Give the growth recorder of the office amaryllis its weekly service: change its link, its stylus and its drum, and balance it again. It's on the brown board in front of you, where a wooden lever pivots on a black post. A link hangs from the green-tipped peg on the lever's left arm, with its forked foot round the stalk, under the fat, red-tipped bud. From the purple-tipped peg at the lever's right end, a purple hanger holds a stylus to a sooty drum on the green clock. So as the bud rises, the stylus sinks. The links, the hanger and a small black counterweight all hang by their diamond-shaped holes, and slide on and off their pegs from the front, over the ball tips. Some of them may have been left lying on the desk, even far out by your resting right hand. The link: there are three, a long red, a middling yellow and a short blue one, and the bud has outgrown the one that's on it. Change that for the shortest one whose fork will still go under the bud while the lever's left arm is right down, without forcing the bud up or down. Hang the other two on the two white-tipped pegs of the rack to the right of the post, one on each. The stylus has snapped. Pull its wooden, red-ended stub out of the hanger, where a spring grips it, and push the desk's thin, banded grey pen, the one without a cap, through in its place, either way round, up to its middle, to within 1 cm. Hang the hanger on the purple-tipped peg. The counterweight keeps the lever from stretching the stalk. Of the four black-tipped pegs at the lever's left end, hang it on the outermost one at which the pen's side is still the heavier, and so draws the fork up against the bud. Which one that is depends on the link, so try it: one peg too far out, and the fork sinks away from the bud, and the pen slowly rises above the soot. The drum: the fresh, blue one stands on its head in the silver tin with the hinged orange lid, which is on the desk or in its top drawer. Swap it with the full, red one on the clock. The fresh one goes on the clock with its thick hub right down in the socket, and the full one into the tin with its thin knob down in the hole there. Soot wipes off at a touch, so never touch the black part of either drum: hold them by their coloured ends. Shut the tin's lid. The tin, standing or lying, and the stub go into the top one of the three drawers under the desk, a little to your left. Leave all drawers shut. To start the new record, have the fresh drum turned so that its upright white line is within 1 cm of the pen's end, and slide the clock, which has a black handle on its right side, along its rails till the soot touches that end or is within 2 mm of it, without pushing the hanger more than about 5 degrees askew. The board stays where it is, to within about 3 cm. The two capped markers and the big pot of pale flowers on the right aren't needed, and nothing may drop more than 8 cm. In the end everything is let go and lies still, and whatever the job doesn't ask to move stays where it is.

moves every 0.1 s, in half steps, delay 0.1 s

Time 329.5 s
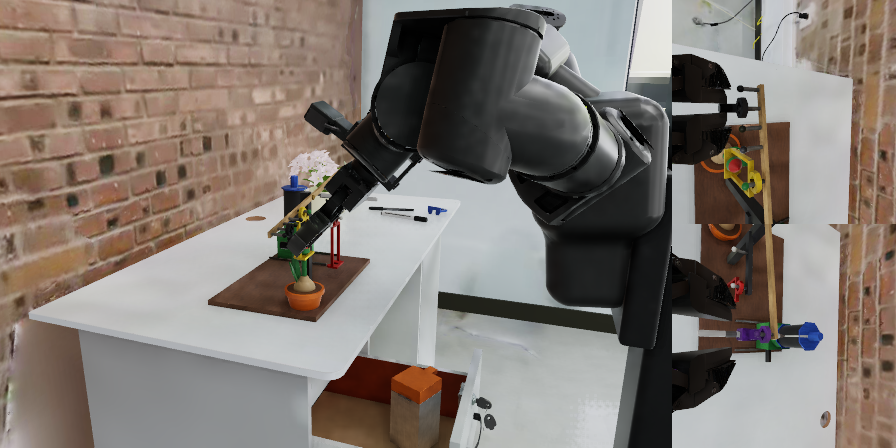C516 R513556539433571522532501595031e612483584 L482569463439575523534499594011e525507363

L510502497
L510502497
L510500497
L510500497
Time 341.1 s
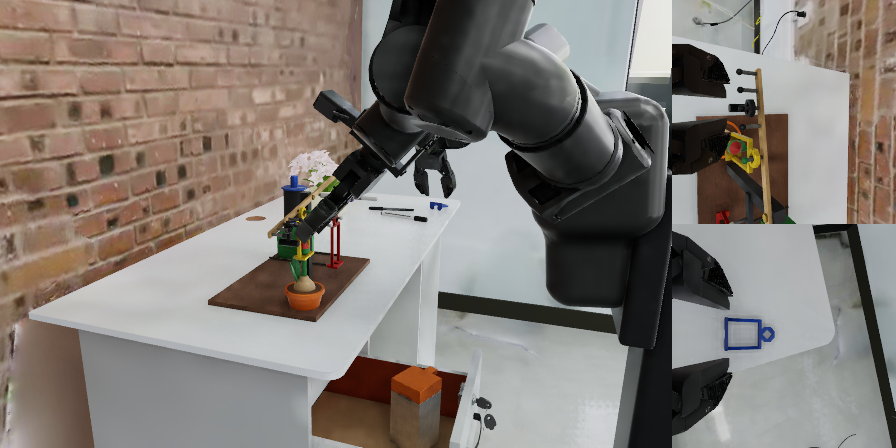C516 R578597676523592532581500442056e625523598 L484565467438576522534500594023e524499369

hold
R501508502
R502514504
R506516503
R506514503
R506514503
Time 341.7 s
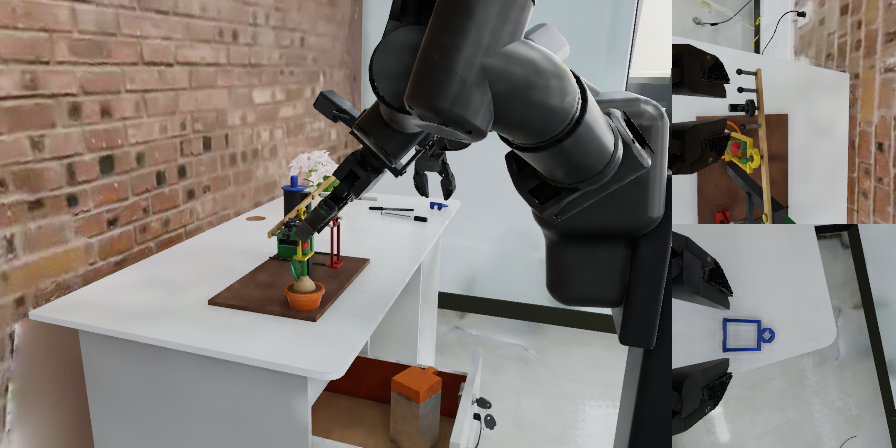C516 R578599677523592532582500442056e625523598 L484565467438576522534500594023e524499369

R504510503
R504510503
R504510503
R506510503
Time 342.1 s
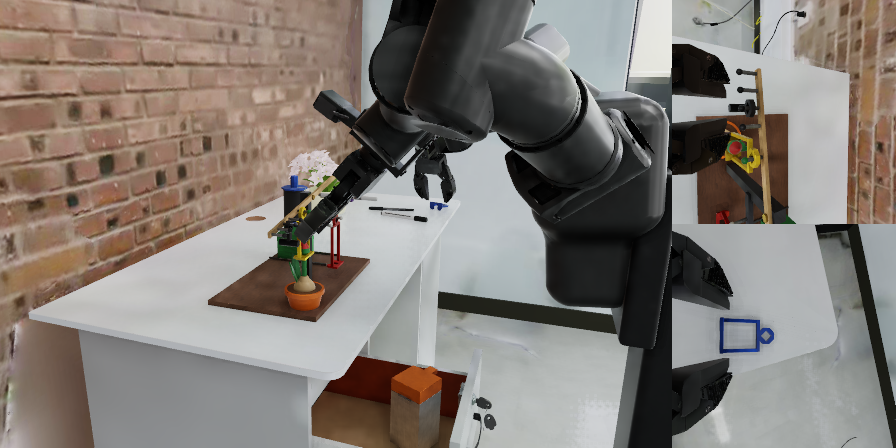C516 R579601678523592532582500442056e624523598 L484565467438576522534500594023e524499369

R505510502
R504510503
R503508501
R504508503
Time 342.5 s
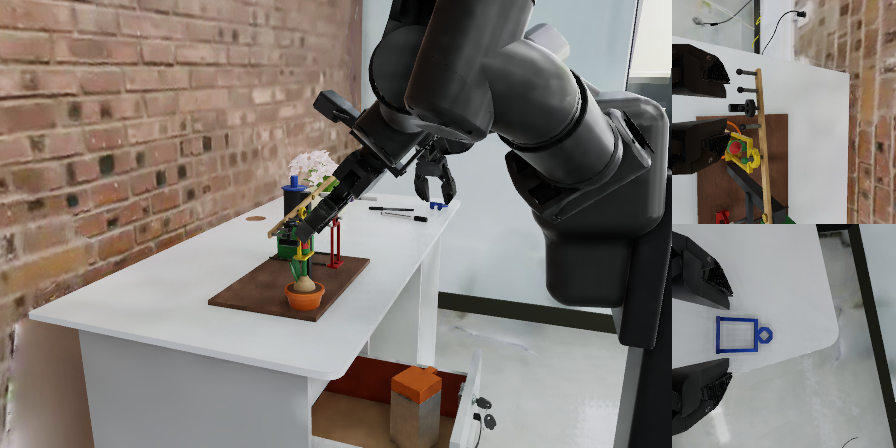C516 R579602678523592532581500442056e623523598 L484565467438576522534500594023e524499369

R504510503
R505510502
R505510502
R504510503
